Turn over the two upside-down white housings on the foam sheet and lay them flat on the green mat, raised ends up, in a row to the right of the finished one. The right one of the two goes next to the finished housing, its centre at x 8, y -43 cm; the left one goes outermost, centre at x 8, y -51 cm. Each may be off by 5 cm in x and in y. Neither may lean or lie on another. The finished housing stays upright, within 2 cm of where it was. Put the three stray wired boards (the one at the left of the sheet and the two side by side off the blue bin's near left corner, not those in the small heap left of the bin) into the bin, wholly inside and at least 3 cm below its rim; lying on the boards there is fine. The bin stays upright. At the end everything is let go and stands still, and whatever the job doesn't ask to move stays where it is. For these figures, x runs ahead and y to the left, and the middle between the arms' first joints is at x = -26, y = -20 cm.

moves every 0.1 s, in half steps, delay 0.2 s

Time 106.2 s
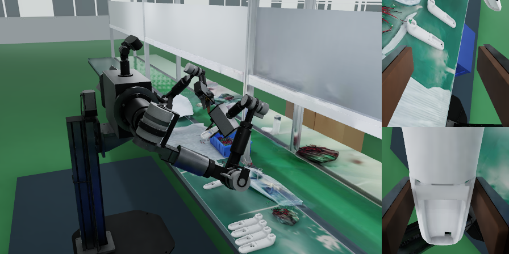C520 R522663657453574548555567450034e542681585 L522652722508556418439437451039e459662816

R491606442437516478504 L486590592557524487500
R495560470466508488500e504500495 L492550551531512493500e500484511
R495562470464508487500 L492552551534514492500
R500548474470508490500e503498497 L495542539526510494500e500494504
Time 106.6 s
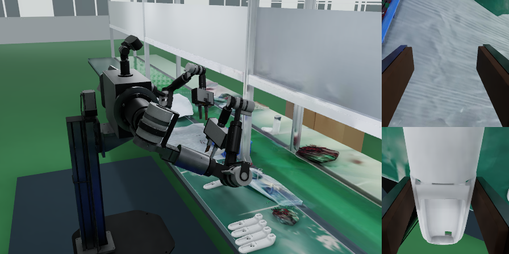C520 R521685644470595512555527421034e542681585 L518670742503585447425467443039e459651824

R496558483477504493500 L492554544532512491500
R497590475468508489500 L488588571551522486500
R497580481479506493500 L488602571557524487500
R498554495 L490602561555522488500e494556472
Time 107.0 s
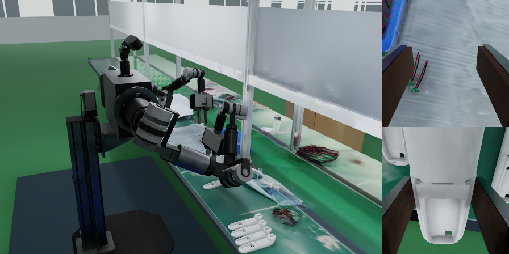C520 R521700638479597490551502414034e542682583 L516685754506597475416491447038e459652823

R499540497 L494576536538516492500e495572461
R499532497 L494552508521510496500
R501516498500500500514e486514498 L497526503510506498500
R501504498500500500511e490510504 L497506501e498516490
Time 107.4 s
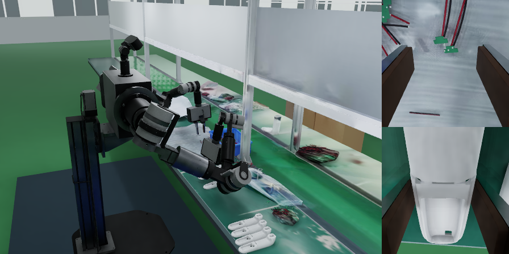C520 R521710637479597488550500414034e539686580 L515701763511599504410512458038e458659820

Le499514491
hold
hold
hold
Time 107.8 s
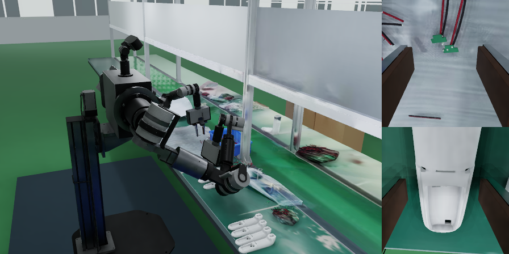C520 R521710637479597488550500413045e538687579 L515702763511599505410512459038e458661819

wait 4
R500482500 L495518513496500509487
R500464500 L489536526492502518487
R501476503e512484512 L492524518495500513495e489528491
R501456503507500503500 L497520507498500506500e490540476
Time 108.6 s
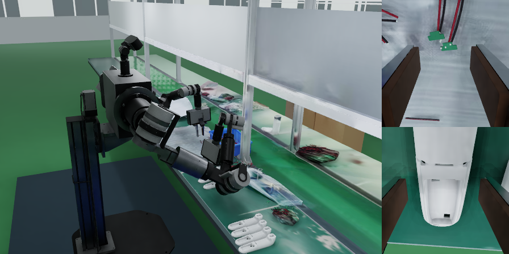C520 R521708637479597488550500414045e538687580 L514705765506600502409507459029e457662819

R500462500507500503500e514484502 L499516497e495524485
R501454503509500504500 L497520501498500506500
R500448500513500505500 L499522502
R501460503514500503500 L500520500e491536475
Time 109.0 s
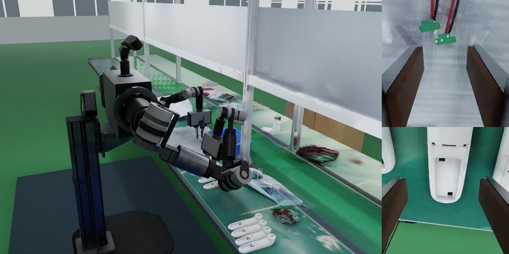C520 R520700637477597492551505414045e541683582 L513709767501600500409501459026e455668817

R500482500506500502500 L500512500e493532475
R500496500 L498504495
hold
hold
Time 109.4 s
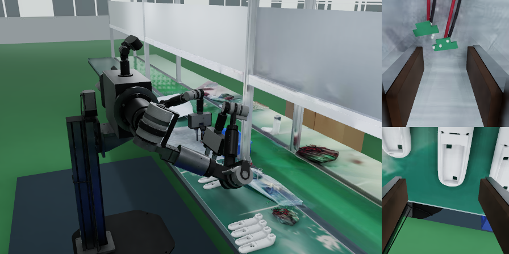C520 R520693637475597499551512415045e542682582 L513712767500600500409500460026e454672814

L502500494
L505500487
L504500491500500500483
L501498498500500500483e499512487
L500498500500500500493e498512488
